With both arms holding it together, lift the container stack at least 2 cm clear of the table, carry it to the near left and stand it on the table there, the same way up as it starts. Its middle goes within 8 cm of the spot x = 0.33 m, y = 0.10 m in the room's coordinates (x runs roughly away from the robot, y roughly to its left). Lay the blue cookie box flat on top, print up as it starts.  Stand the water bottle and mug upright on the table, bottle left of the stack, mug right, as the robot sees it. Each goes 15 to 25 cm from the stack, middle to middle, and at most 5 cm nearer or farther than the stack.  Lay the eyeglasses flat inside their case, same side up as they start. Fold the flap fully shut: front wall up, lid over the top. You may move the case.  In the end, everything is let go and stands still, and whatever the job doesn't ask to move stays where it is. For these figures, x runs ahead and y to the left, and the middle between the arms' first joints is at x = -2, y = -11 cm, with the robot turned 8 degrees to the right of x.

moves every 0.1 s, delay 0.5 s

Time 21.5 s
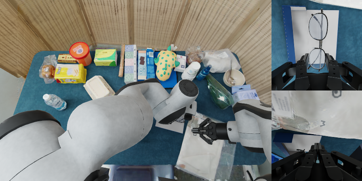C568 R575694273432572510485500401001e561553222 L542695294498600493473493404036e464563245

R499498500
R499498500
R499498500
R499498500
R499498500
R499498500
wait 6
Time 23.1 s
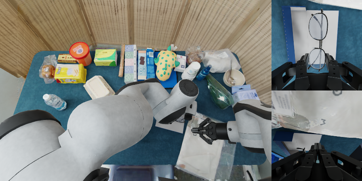C568 R574694273431572511485500401001e561553221 L542695294498600493473493404036e464563245

L502516497
L503519499500498500490
L504521501
L506522503500498499490
L506520505
L506518508
L507517510
L508516512
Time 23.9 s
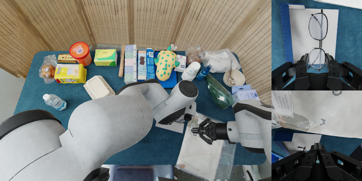C568 R574694273431572511485500401001e561553221 L541697293497600492475492404036e464564245

L508514511
L509513510
L509512508
L509511507
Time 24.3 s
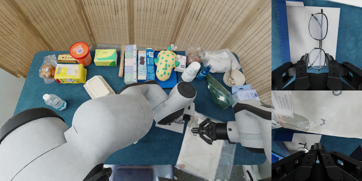C568 R574694273431572511485500401001e561553221 L541700293497600492476491403036e465565247

L508510506
L508510506
L507510505
L506508503
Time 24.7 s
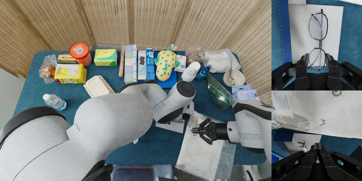C568 R575694273432572511485500401001e561553221 L541701294497600492476491403036e465566247

L504505502
L502501501
L500498500
L499497499
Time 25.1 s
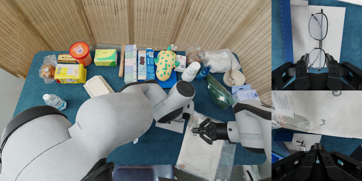C568 R575694273432572511485500401001e561553221 L542702295498600492476492403036e466567248

L498498499
L498498499
L498498499
L498498499
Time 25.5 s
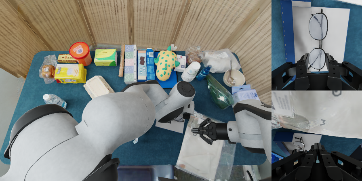C568 R575694273432572511485500401001e561553221 L544704296499600493476493403036e467568249

L498498499
L498498499
L498498499
L498498499
L498498499
L498498499
L498498499
L498498499
L498498499
L498498499
L498498499
L497499498500500500514
L498499498500500500509
L498491498502501500509
L499483499504502499500
L501477498506497499500
L502474496507492498500
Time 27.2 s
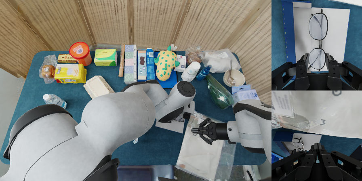C568 R574694273431572511485500401001e561553221 L543703296499600493476493403036e467568249

L505482491506476499500
L506491488504463499500
L508500486503452500505
L510505485501447499505
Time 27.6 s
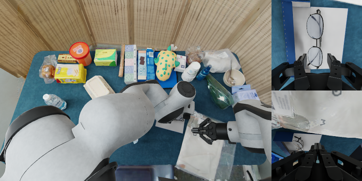C568 R575694273431572511485500401001e561553221 L543700296498600495476495403045e466566246

L511507485500444498506
L512506485500443497500
L512505486500443497500
L512504485500443497500
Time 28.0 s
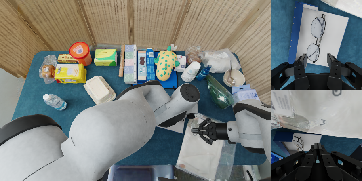C568 R575694273432572511485500401001e561553221 L543695293498600500507500400046e466562241

L512505485499445496500
L512506485499447496500
L509513489499461497500
L507520492499474497500
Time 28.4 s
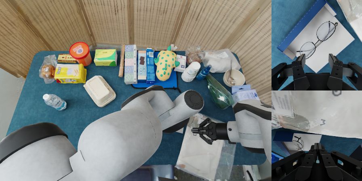C568 R575694273432572511485500401001e561553221 L545696289497600501560503420051e469562237

L507524498499486497500
L508528504499492497500
L511525513499496497500
L515521520499497498500
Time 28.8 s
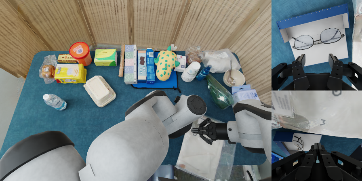C568 R575694273431572511485500401001e561553221 L547697285498600501592503462051e472562234

L518516525498498498500
L522513529498498497500
L522513530498499498500
L520513531497500498500
